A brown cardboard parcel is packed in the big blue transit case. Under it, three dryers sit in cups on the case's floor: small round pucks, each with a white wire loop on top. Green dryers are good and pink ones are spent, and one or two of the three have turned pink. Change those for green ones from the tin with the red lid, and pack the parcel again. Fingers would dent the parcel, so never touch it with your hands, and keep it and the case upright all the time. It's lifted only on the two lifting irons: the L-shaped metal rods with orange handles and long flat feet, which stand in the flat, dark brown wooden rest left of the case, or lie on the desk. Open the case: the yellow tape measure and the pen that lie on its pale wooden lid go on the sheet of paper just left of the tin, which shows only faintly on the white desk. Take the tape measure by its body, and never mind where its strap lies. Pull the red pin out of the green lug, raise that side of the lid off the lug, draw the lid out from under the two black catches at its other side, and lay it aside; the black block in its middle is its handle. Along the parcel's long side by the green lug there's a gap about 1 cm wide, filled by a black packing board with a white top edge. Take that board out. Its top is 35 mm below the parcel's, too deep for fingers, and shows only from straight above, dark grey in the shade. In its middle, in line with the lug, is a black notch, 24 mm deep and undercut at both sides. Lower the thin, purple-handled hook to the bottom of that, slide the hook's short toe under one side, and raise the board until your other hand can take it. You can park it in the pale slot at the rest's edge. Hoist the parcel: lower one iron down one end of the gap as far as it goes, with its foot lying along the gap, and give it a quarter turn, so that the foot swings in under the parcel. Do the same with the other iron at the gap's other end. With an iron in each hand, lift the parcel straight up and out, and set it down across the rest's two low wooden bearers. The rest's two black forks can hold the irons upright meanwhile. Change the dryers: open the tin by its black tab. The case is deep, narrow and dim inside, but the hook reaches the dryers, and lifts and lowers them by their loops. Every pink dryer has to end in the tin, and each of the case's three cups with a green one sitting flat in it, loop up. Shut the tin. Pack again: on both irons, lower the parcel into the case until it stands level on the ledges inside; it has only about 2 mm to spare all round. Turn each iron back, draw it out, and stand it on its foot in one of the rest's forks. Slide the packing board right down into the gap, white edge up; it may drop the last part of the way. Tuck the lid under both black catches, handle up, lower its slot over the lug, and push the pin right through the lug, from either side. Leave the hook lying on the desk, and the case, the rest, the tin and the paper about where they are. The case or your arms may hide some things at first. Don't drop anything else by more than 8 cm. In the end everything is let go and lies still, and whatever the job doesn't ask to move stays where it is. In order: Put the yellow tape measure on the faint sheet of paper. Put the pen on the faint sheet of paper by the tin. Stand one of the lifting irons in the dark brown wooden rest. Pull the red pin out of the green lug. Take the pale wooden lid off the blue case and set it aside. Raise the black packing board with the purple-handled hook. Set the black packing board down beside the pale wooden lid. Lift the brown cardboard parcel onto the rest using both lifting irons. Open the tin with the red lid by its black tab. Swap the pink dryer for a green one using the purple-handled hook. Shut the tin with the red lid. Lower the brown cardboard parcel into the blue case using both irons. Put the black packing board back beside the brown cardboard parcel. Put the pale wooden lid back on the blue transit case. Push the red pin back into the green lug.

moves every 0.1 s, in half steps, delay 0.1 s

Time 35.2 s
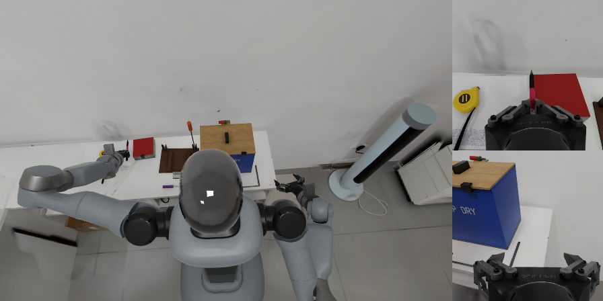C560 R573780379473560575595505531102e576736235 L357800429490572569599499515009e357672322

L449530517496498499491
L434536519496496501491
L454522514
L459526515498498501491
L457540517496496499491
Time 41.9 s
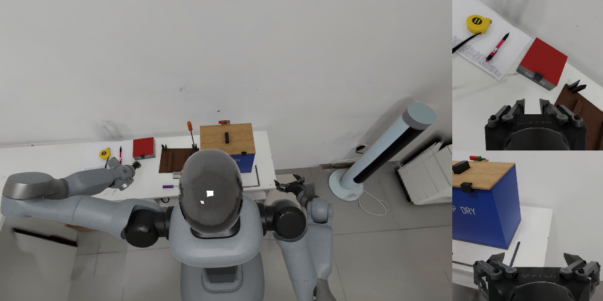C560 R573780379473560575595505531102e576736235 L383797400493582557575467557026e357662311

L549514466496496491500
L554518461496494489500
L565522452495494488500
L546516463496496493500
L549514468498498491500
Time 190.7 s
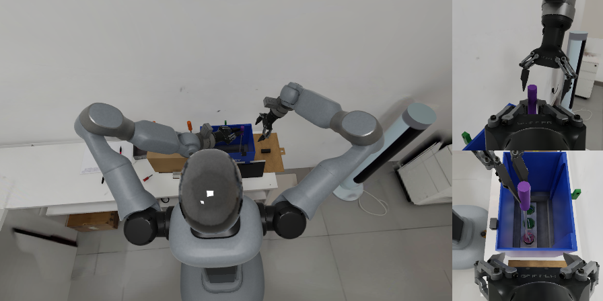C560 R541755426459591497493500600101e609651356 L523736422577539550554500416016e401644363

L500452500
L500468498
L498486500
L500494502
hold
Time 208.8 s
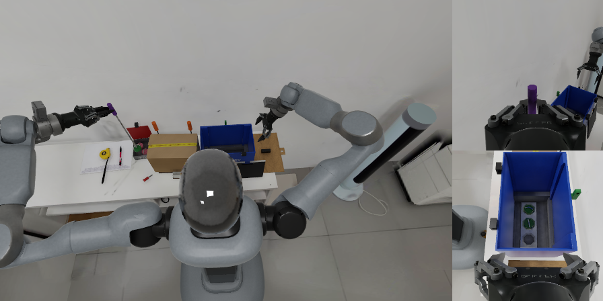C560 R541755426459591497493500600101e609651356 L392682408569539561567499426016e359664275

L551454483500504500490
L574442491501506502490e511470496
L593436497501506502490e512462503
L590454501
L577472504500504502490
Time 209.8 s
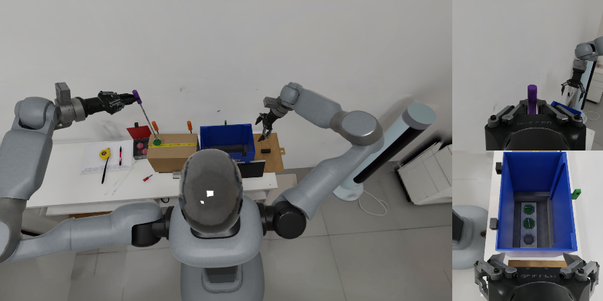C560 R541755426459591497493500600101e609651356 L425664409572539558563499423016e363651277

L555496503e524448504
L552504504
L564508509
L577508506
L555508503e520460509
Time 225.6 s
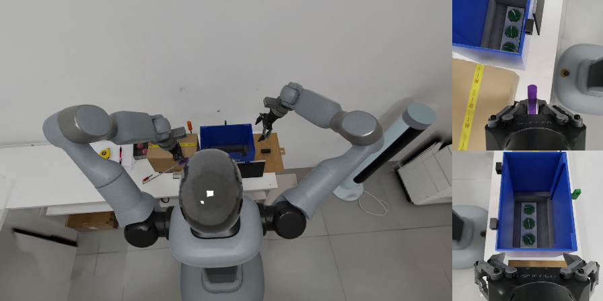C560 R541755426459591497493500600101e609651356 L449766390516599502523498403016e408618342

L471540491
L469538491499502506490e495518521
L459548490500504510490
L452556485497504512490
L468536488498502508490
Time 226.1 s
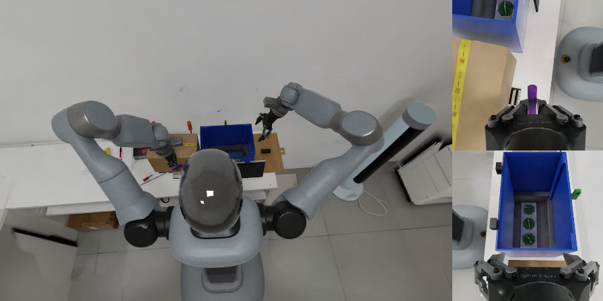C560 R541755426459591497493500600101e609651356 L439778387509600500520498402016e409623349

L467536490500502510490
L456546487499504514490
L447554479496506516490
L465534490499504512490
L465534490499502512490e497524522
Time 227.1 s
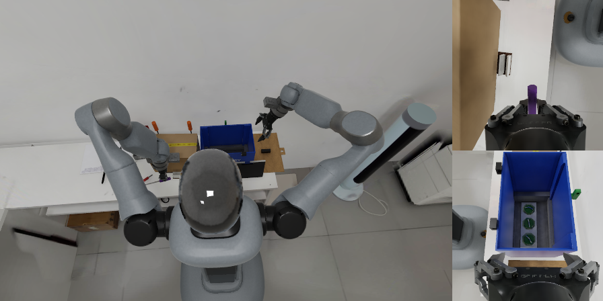C560 R541755426459591497493500600101e609651356 L420798380486599498515500401016e412636364

L448554486497506520490
L465536492499504514490
L473538494499504514490
L467552492500504518490
L468560488498506518490
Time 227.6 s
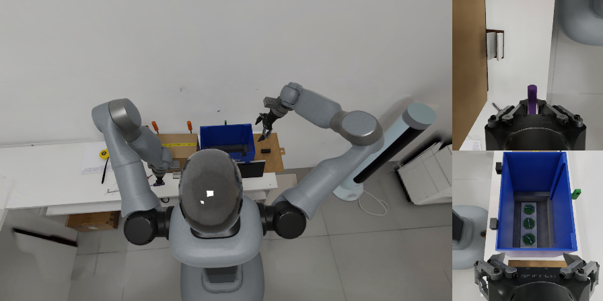C560 R541755426459591497493500600101e609651356 L409810376471596497512500401016e417647372

L479540495499504512490
L491534502501502506490
L497536503501502504490
L499536504
L499528506500502502490e521530515
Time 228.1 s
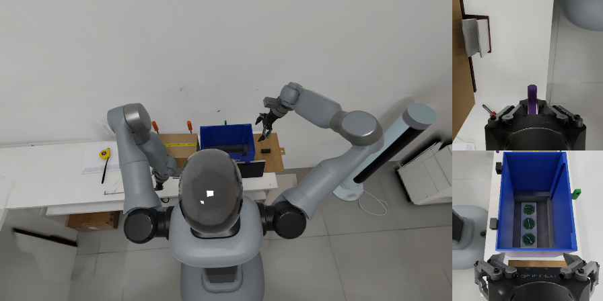C560 R541755426459591497493500600101e609651356 L406820375464593496510500401016e420658378

L501518506e520518511
L499514506
L499514504
L499514504
L501512504
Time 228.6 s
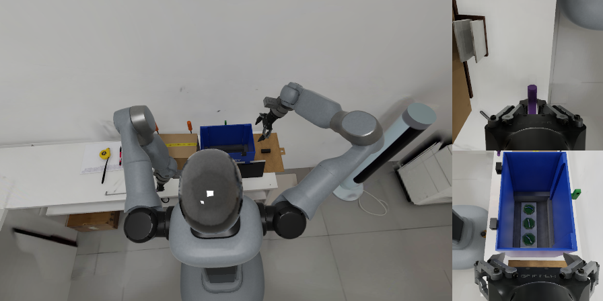C560 R541755426459591497493500600101e609651356 L406824375464593496510499400016e422663380

L501512504
L503514505
L503512503
L503508505
L503504505
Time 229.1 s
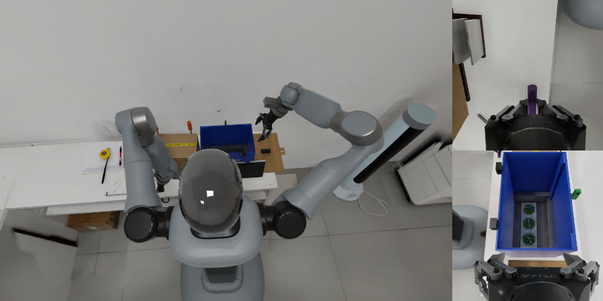C560 R541755426459591497493500600101e609651356 L405827375464593496510499400016e422665381

L503502505
L503500503
L503500503
L503500503
L503502503
L503502503
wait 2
L501500502502502500514
L501500502502502500513
L501500496500500500511
hold
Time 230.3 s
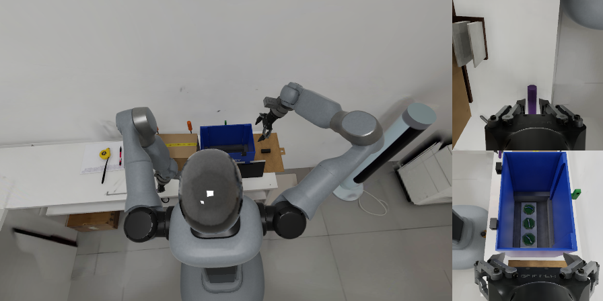C560 R541755426459591497493500600101e609651356 L406827376464593497509501400027e423665381

hold
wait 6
L506482499
L512464501
L516452504
L514450501
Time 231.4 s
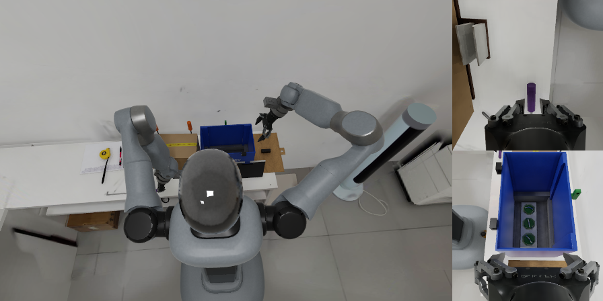C560 R541755426459591497493500600101e609651356 L408821376464593497509501400027e422660379

L502460500
L492468500502500499500
L455454508508500494500
L423436513512500491500
L404432516512498491500
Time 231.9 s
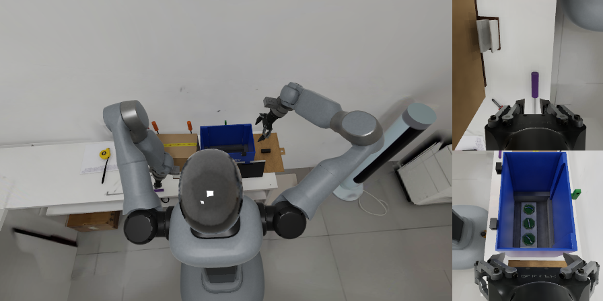C560 R541755426459591497493500600101e609651356 L401809379468595503508506401027e417647372

L407436519511498490500
L411436537511498490500
L418436551509500490500
L433438577509500490505
L445438592509498490505
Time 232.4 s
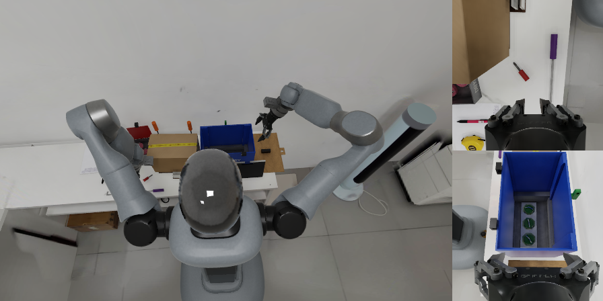C560 R541755426459591497493500600101e609651356 L382794389479597510509512401028e406633358

L464450590508500492505
L475460580507498496500
L485468572505498495500
L491476553
L491480553503500497500
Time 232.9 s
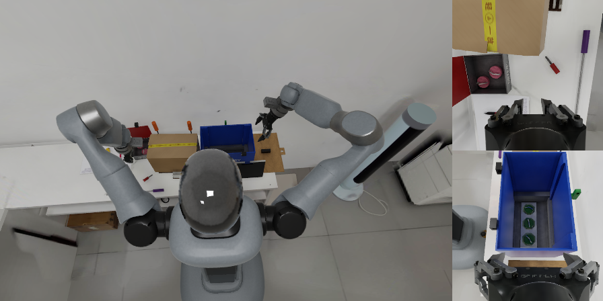C560 R541755426459591497493500600101e609651356 L376784407484598515511517402033e404631354

L496480561503498495500e485512501
L492476578507498496500e485514503
L494484552
L494486552505500497500
L495488563505498495500
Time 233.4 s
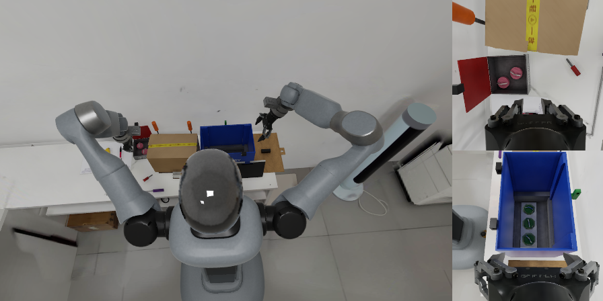C560 R541755426459591497493500600101e609651356 L376781420488598517513519403033e402633356

L492484578507498496500
L493488554
L491490553506500499500
L491492564507500497500
L490490576509500498500
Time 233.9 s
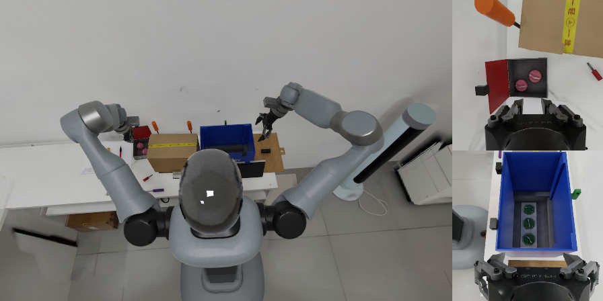C560 R541755426459591497493500600101e609651356 L375779435491597522514523404033e401638359

L491490553506500499500
L494494550507500497500
L493496554507500497500
L491494553506498499500
L493494546504500499500
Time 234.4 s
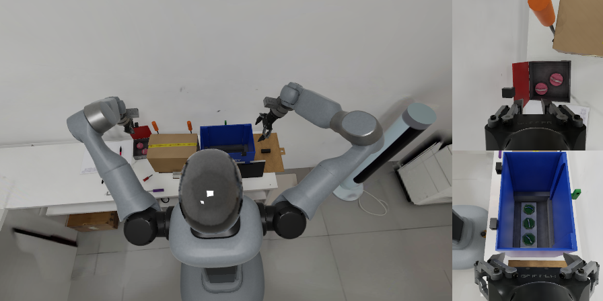C560 R541755426459591497493500600101e609651356 L373778449493596528516528405033e400644363

L495496538504500499500
L496496524
L496496518
L498498518
L498496518502500499500
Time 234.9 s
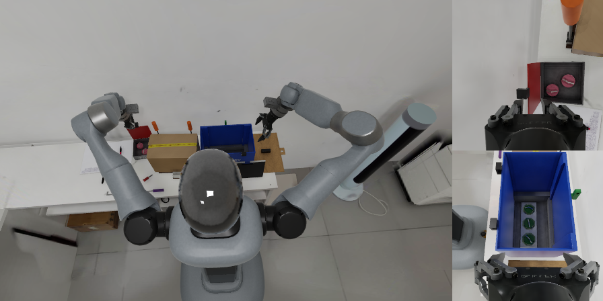C560 R541755426459591497493500600101e609651356 L372777455493595529516530406033e400648366

L500496516e494506501
L499498514
L497498512502500500500
L497496514
L497498514
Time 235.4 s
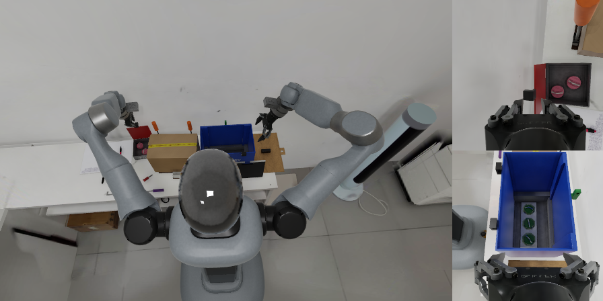C560 R541755426459591497493500600101e609651356 L372777459494595531516532407033e400650366

L498498508
L501498504
hold
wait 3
L501512506
L501524513
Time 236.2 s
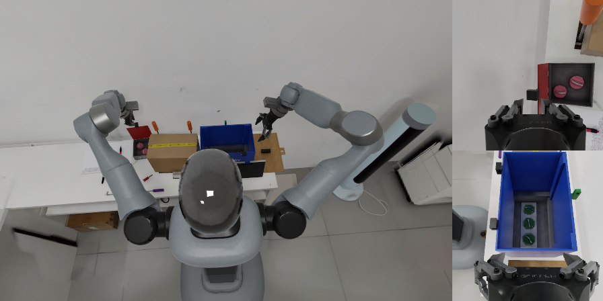C560 R541755426459591497493500600101e609651356 L372778460494595531516532407033e400652368

L499534514
L498532516
L497524512
L498514510
L501502494508502502500
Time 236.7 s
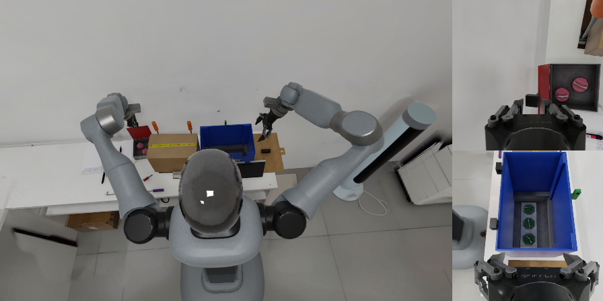C560 R541755426459591497493500600101e609651356 L372785462494595531517531406033e400656369

L505498479512502501500
L504502456512500501500
L503506445512500503500
L510514430516500504500
L513520421520498503500
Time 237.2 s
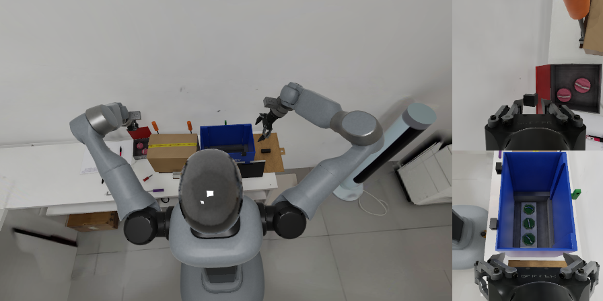C560 R541755426459591497493500600101e609651356 L373783457491588546514547413033e397649364

L512524431510500500500
L512528433510500500500
L510524439522500503500
L508528440512500501500
L510536441512500501500
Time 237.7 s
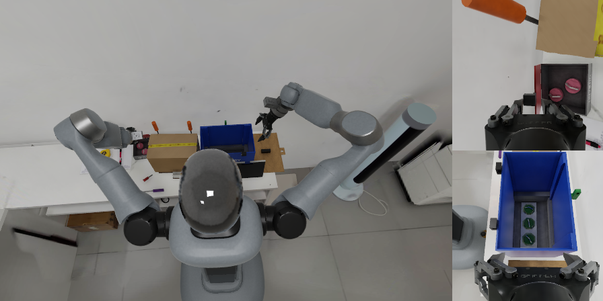C560 R541755426459591497493500600101e609651356 L376789441490580558513559421033e391646358

L508536448524500504500
L507542442510498500500
L508544448510498502500
L507542463523500506500e459568499
L507548452512500501500e464558498
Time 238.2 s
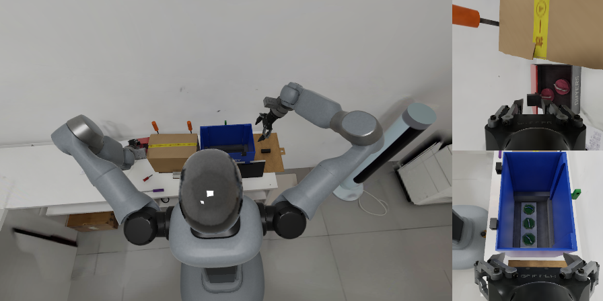C560 R541755426459591497493500600101e609651356 L377797433487567573510574434033e385655357

L506546465512498501500
L506540483522500503500
L502550467514500501500
L499538479512500503500
L500528492514500503500
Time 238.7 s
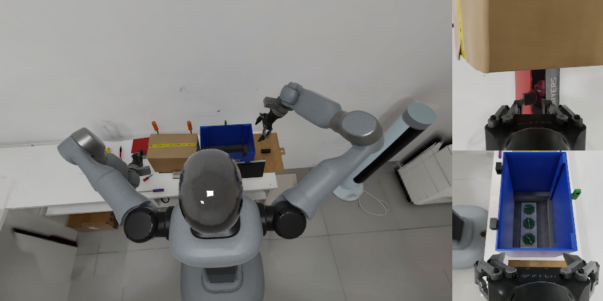C560 R541755426459591497493500600101e609651356 L378807426486556581510583444033e379673358

L500528490510500502500
L497522493508500502500
L499512498
L497510497504500501500
L498508500506500501500
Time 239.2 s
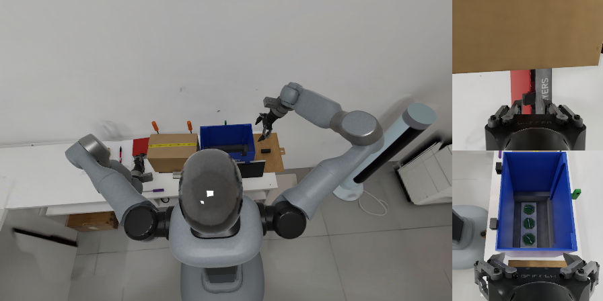C560 R541755426459591497493500600101e609651356 L379812424485551585509586450033e378683359

L499512498
L499510498504500501500
L498508500506500501500
L499510498
L500506500504500501500
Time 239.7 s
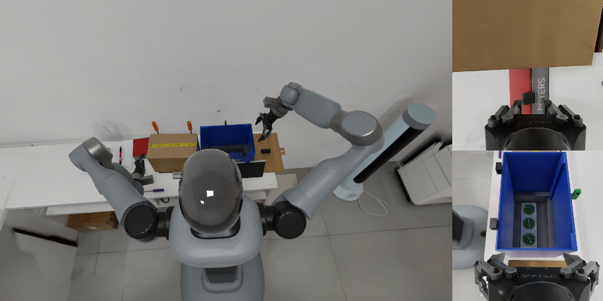C560 R541755426459591497493500600101e609651356 L378815423485548586508588453033e378687360

hold
hold
hold
hold
L504490482
L506482465
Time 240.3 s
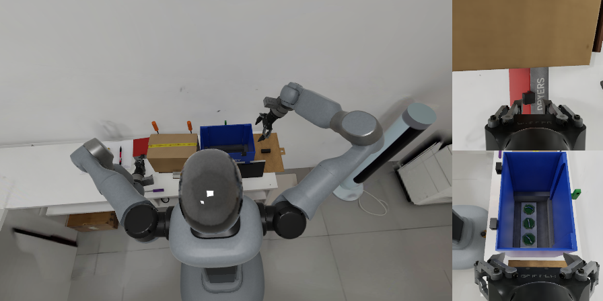C560 R541755426459591497493500600101e609651356 L379814423485546587507589454033e378688359

L504482458
L503484460
L500480473498498491500
L494480480496498483500
R481496504501500504500 L483466492496494472500
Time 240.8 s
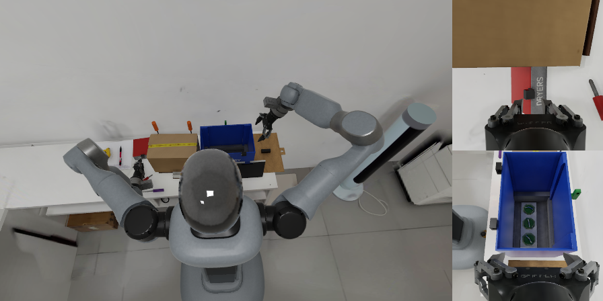C560 R541755426459591497493500600101e609651356 L380809416487548587513587453033e374682354

R461494507503502507500 L473454494494492466500
R442494511502502511500 L473452500497492469500e464434436
R430494510501502513500 L477456501498490475500e473448442
R431496513501504513500 L482462500497490477500
R431496513501504513488 L483458504499490477505
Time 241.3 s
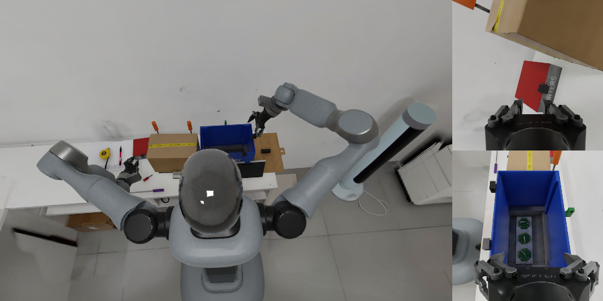C560 R527753429450587500497498600101e607653360 L375798417495554584539579452033e367667342

R427498512501504513488 L481460502497488477505
R429496512501504513491 L484460500499486477500
R429498512501502515486 L489456502501484480500
R427500514499502514488 L492456500499484479500
R429500514499504514491 L497454503499486479500
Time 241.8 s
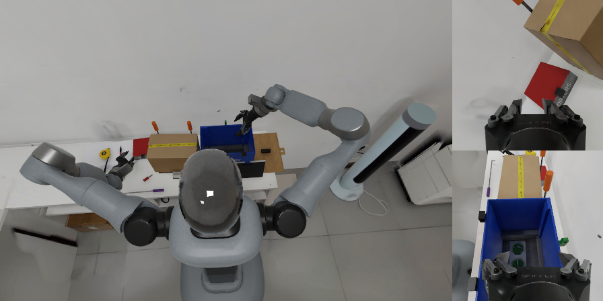C560 R509753432440580503501497600080e603657365 L371787418495556583560568458037e367656334

R429498514499504514486e486530525 L501452504499484479500
R429500512499502514488e483532527 L507452504501484480500
R427500512499504512492 L513452507501486480500
R427500512500504510487 L519456508499488477506
R425500511500504510488 L525452514500490475506
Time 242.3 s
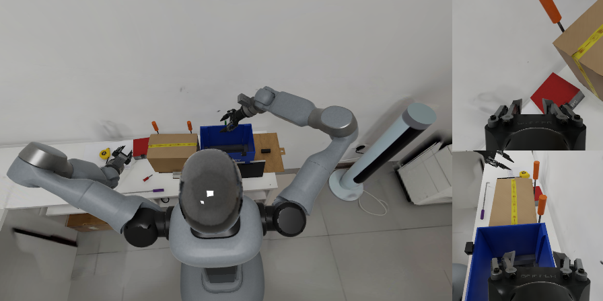C560 R491752436431572505505498600064e598663372 L372775420495557582577554467039e369646328

R429500512500504510492 L528456513499490477505
R429506512500502510488 L535458518499492477500
R429512514499504512489 L542464520498492475500
R431516513499504512492 L544462525500494475500
R435526513501504515500 L553466529500494475500
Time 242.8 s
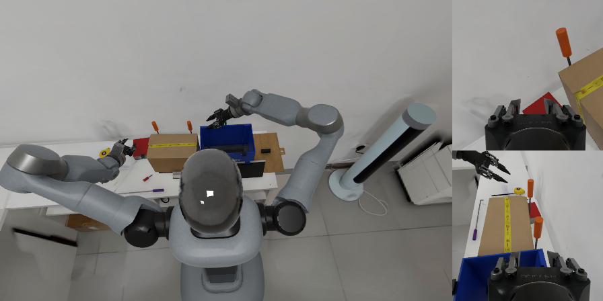C560 R473754439424565507509499600046e590669378 L381765425501558581590535473043e370640322

R436532518500504516500 L558472532498494475500
R443540517500504516500 L563474531496494474500
R458530515501502513500e480550516 L558480532495494476500
R473520508500500508500 L556484532496496481500
R482512508501502506500 L547490526498496483500
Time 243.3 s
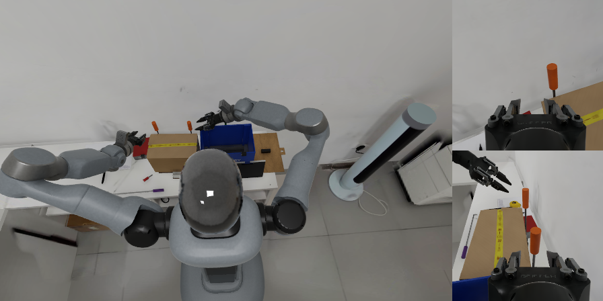C560 R461761443417555510512499599046e584680383 L395759434509561579597514478043e368642319

R485510505501502504500 L538492521499498485500
R487510501499500504500 L529496515498498489500
R491504502 L522496513498498491500
R498500501 L518496510497498493500
Re491486502 L515498508
